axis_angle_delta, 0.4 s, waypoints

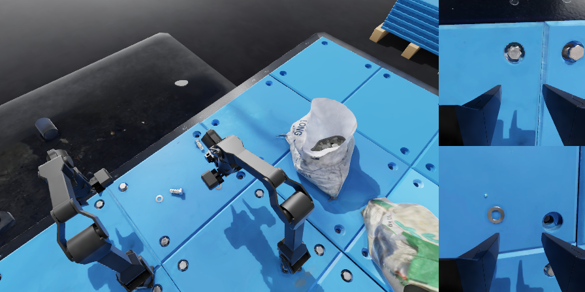R 311 -65 87, 13 0 -99, 50 -86 7, 46. L 260 421 105, 3 4 -100, 59 -80 -2, 44. Camera -101 -13 944, 54 -4 -84, -10 -99 -2

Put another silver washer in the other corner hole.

right position: -0.7 3.1 -4.9; rotation: -0.01 0.80 0.60 8.5
left position: -8.7 6.3 1.7; rotation: 0.98 -0.18 -0.02 3.0; gripper: 4.4
